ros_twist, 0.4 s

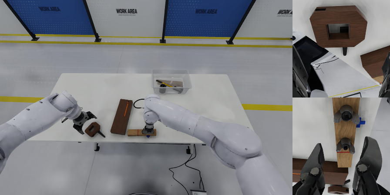R 439 13 80, 0 7 -100, -100 -3 0, 53. L 453 378 76, -3 -13 -99, 82 -57 5, 110. Camera 174 14 808, 56 2 -83, 3 -100 -1

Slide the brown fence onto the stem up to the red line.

right_twist: {linear: {x: -0.003, y: 0.002, z: -0.022}, angular: {x: 0.00, y: 0.00, z: 0.00}}
right_gripper: {position: 0.054}
left_twist: {linear: {x: -0.003, y: -0.003, z: -0.023}, angular: {x: 0.00, y: -0.01, z: 0.00}}
left_gripper: {position: 0.110}
